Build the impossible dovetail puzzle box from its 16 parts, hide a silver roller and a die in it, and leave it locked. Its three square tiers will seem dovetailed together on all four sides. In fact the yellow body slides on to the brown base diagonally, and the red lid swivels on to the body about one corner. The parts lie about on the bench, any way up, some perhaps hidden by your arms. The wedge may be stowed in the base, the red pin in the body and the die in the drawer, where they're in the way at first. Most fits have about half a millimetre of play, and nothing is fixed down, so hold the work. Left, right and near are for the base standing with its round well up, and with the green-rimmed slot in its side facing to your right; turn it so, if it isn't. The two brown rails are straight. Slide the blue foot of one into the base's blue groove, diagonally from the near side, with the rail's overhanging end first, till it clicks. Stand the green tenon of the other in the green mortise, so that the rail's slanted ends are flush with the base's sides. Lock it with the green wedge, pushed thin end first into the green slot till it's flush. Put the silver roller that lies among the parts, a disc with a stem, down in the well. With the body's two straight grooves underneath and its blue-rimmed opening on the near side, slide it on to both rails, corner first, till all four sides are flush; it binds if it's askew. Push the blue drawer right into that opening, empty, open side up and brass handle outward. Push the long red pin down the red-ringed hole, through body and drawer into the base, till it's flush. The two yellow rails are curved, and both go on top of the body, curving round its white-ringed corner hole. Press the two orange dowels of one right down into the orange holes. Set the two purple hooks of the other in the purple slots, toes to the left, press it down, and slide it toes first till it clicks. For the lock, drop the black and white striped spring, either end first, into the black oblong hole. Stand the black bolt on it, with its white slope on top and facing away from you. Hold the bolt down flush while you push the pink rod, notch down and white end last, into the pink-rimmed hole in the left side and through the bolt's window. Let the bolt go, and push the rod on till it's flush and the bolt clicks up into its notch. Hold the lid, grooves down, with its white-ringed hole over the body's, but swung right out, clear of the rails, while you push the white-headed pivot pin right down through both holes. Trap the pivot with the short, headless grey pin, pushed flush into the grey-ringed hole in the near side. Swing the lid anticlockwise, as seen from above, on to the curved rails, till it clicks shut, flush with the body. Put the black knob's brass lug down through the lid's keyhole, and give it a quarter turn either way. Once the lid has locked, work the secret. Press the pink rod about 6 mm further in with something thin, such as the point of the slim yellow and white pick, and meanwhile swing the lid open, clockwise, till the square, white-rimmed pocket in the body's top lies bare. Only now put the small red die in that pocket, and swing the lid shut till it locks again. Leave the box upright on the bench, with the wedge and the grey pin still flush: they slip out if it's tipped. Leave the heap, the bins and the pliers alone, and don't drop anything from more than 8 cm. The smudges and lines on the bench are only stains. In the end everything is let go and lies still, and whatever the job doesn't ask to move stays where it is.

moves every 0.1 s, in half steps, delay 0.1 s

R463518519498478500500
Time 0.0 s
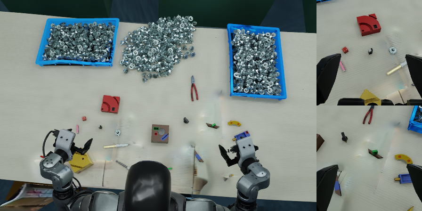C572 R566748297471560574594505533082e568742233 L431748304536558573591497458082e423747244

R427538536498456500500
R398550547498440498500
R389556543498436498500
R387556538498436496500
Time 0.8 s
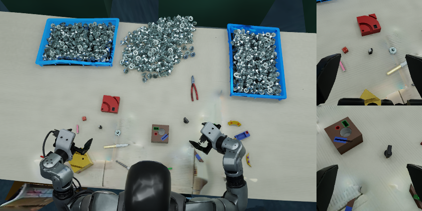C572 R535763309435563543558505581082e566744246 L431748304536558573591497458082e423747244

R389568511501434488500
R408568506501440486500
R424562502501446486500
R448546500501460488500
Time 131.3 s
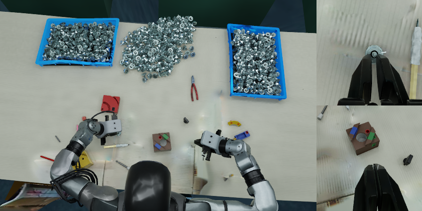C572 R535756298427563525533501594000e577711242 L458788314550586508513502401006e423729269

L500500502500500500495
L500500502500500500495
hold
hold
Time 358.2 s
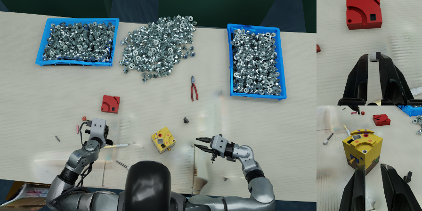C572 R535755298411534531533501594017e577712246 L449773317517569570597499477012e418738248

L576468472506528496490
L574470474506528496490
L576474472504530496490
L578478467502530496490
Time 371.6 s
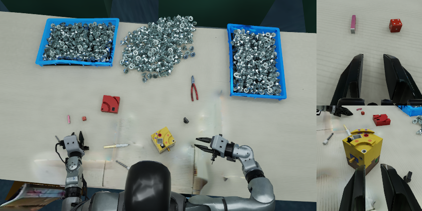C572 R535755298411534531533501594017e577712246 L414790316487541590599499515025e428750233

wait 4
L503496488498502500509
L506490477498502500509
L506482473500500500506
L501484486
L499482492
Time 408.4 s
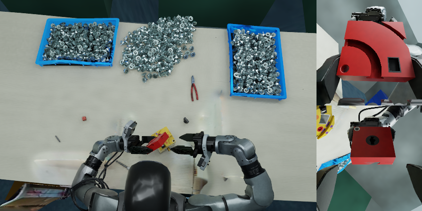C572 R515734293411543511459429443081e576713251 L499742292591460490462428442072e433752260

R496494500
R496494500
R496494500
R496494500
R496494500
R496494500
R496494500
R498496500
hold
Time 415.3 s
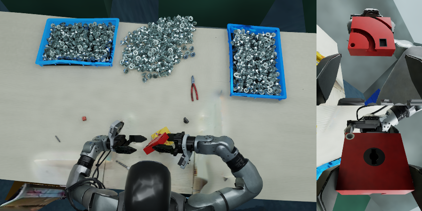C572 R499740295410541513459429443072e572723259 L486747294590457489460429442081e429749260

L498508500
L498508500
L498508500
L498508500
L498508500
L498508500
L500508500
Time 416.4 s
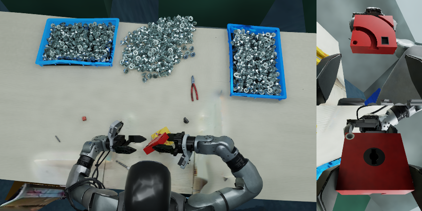C572 R499740295410541513459429443072e572723259 L485748294591459490461428442081e429749260

hold
R509498515479518508490 L499510486518510519460
R521494530457536518490 L498518472535520539460
R530494544440548523490 L493528462549526552466
R534498545436550525490 L489536461553528554486
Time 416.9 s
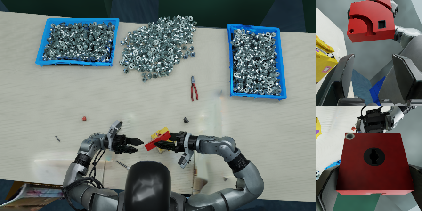C572 R501740298410540519456420459072e573722257 L485750291595474480467430436043e427746261

R538504543434550524490 L483544463555528554495
R543510538432550522490 L479548468555530554500
R545516532429546520490 L474552472557530551500
R547522530429544520490 L468554477557532551500e478450504
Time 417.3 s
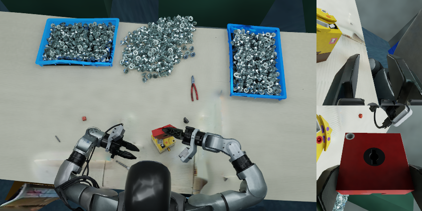C572 R509741306413539531461408505072e574720255 L481757285591515462476444421034e422738262

R546528522427542520490 L464554481558532549500e478446502
R548532518425542520490 L462552483558532549500
R545534510425540520490 L462552483558534545500
R545536506425538520490 L461548491560534545500
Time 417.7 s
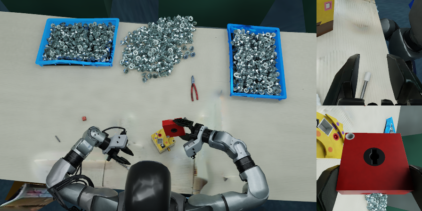C572 R517746310418545536477417551072e575718253 L475767282572555458474465410034e419730262

R542536498424534522490 L459548495560536543500
R540536493424534522490 L460550497560536543500
R535532487422530525490 L460554499560538543500
R533530481422530525490 L462556501562540541500
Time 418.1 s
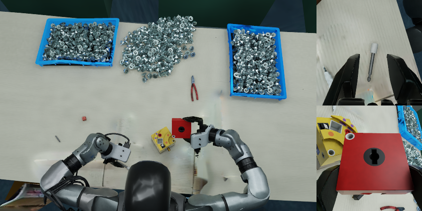C572 R525753310420551532500447585072e575718252 L468775280546583470461489409034e417725260

R526524478422526529490 L474538502540526527500
R520520476424524530490 L488518503521512512500
R512526481446516525490 L496506504506502503500
R505532488469510517490 L498502502
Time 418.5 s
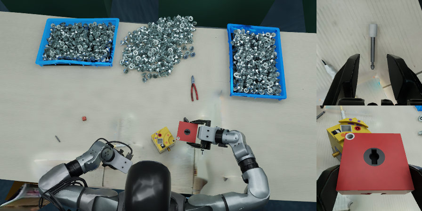C572 R530758307417551523520490597072e575718252 L464781280530594483449501414034e416723259

R499522492489502507490
R500510496
R498500496
R498498496
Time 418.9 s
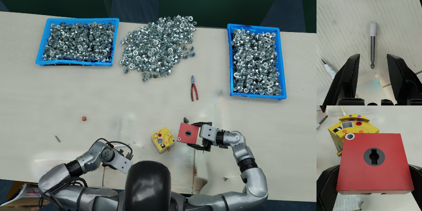C572 R531761306416549521524500597072e575720253 L464781280529594484449501414034e416723259

R496498496
R496498496
R496498496
R496498496
R496498496
R496498498
R496498498
R498498500
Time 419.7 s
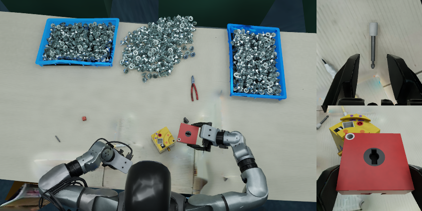C572 R530761305415549520523500597072e575720253 L464781280529594484449502414034e417724259

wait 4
L504514498502498500492
L508526495502496500492
L507532493502496500495
L506528496
L502524496
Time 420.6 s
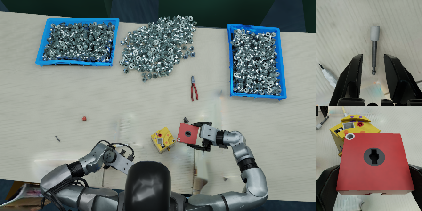C572 R530761305415549520523500597072e575720253 L465784280530594486450503414026e417726259

L502520498
L500514496
L500514496
L500514498
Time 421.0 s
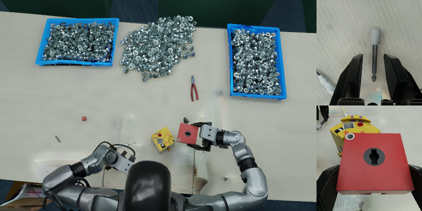C572 R530761305415549520523500597072e575720253 L466787279530594486450503413026e418729259

L502516498
L500514498
L498510498
L498506498
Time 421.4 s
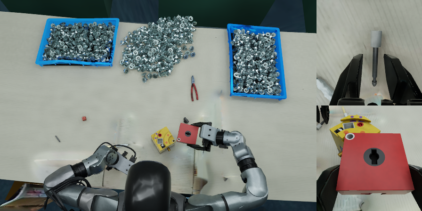C572 R530761305415549520523500597072e575720253 L467789279530594486450503413026e418730259

L498504496
L498502496
hold
hold
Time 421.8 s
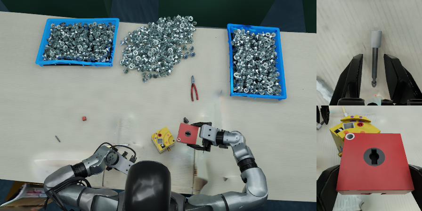C572 R530761305415549520523500597072e575720253 L467790279530594486450503413026e418730259

hold
hold
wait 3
L500500500500500500474
L500500500500500500474
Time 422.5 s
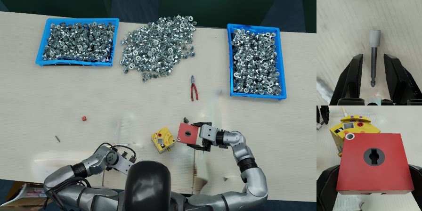C572 R530761305415549520523500597072e575720253 L466790279530594486450503413019e418730259

L500500500500500500487
L500500500500500500494
L500500500500500500494
L500500500500500500494
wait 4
L498480502
L498458502
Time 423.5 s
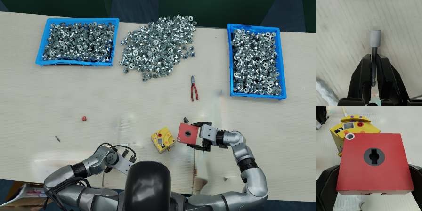C572 R530761305415549520523500597072e575720253 L466790279530595486450503413006e418730259

L481456518500508498494
L466466529500516496494
L445486541500524496494
L436496546500528496494
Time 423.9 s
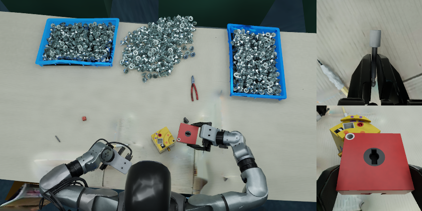C572 R530761305415549520523500597072e575720253 L462784281528595484446503416006e417725258

L439500541502526496494
L433500538502526498494
L427498534502526500494
L428496532502524500494
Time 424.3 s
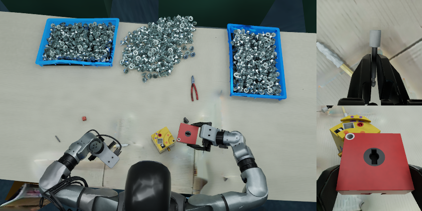C572 R530761305415549520523500597072e575720253 L451784288527594479433503426006e417724259

L426496526502524500494
L431496520502524500494
L435496515502522502494
L451496510500516502494
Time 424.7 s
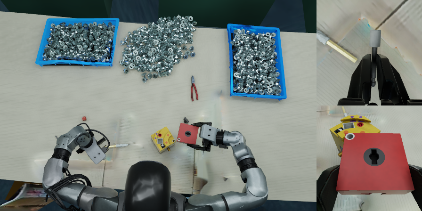C572 R530761305415549520523500597072e575720253 L439784292524594476423504437006e418726262

L462504505500510502494
L472512504e510498519
L474514504500502502494e510496519
L482510502
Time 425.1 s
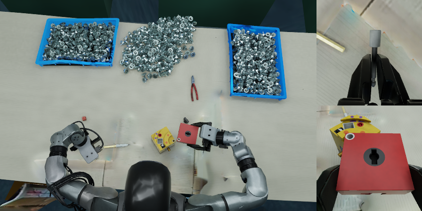C572 R530761305415549520523500597072e575720253 L433785293522594475418504442006e420728265

L488514497
L496512502
L498512504
L498512504
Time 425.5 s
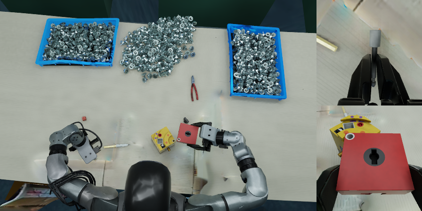C572 R530761305415549520523500597072e575720253 L432787292521594474418502443006e421728267

L498512504
L498512504
L496506504
L498502504
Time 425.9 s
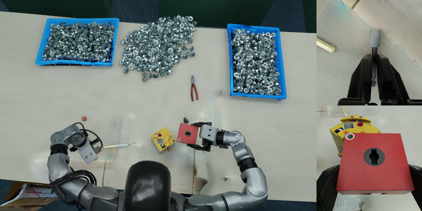C572 R530761305415549520523500597072e575720253 L432790292521594474418502443006e421729267

L498500504
L498500504
hold
L498500504
hold
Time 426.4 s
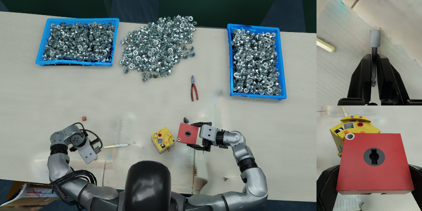C572 R530761305415549520523500597072e575720253 L432790292521594474418503443006e422730267

hold
hold
hold
hold
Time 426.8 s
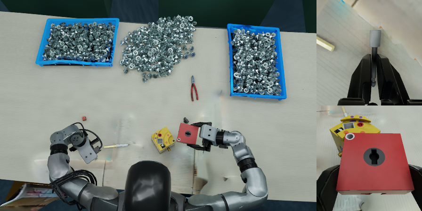C572 R530761305415549520523500597072e575720253 L432790293521594474418503443006e422730268

hold
L500500500500502500514
L500500500500502500514
L500500500500502500511
hold
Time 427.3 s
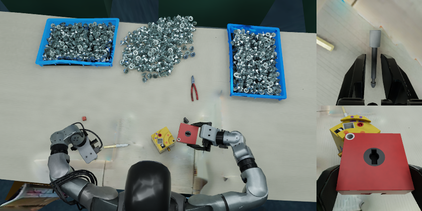C572 R530761305415549520523500597072e575720253 L431790293521594474418502442018e422730268

hold
hold
hold
L499476506
L493456511
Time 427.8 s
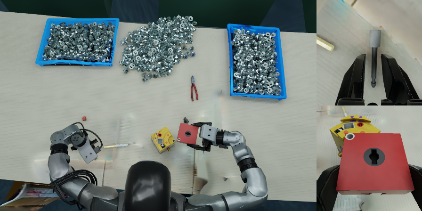C572 R530761305415549520523500597072e575720253 L431790293520595474418502443019e421729267

L499452506507474489500
L506462498510448481500
L514472495516430477515
L526476504520426472515
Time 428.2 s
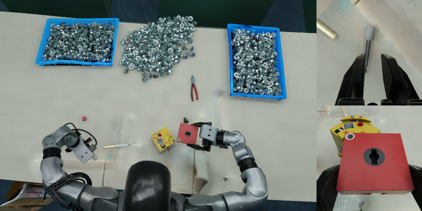C572 R530761305415549520523500597072e575720253 L429783292528594482431507428022e418723262

L526482504522426472508
L525484506522426472500
L522488504520426474500
L520492500518424474500
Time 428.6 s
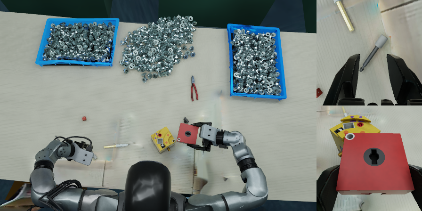C572 R530761305415549520523500597072e575720253 L432780291544590508470523408033e416712254

L516496497516424475500
L511498491516422475500
L509500489514422475500
L507502485514422475500
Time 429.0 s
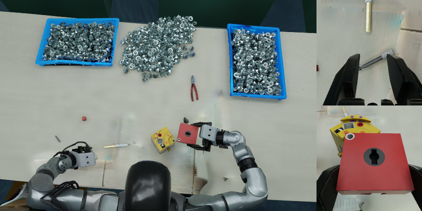C572 R530761305415549520523500597072e575720253 L435779291546580538516535408033e417704252

L507504483512422475500
L504506480512422477500
L504506478510424477500
L504508476510424475500
